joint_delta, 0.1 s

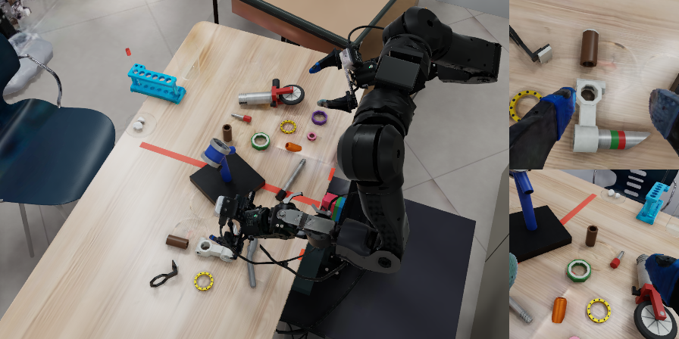R joints -57 26 22 113 9 28 23, 190 -184 221, 85 47 -25, 51 -85 13, 93. L joints 23 -16 -5 105 -25 6 27, 283 226 129, 80 5 -59, 14 -98 11, 53. Camera -20 739 1240, 21 -52 -83, -93 -38 0

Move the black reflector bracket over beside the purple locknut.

R502503503500506503496500 L415524497448523579558488
